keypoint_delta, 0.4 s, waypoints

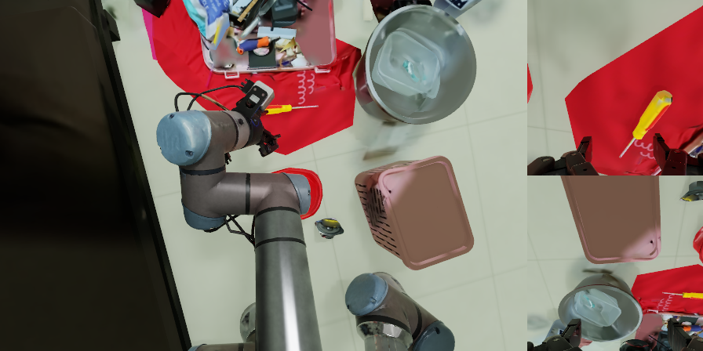R 457 241 -62, -6 87 49, -99 3 -17, 87. L 63 554 113, 52 82 24, -44 2 90, 66. Camera 654, 8 100 -4, 100 -8 0

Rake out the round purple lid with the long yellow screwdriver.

R500500500 L455542578576466475521469449
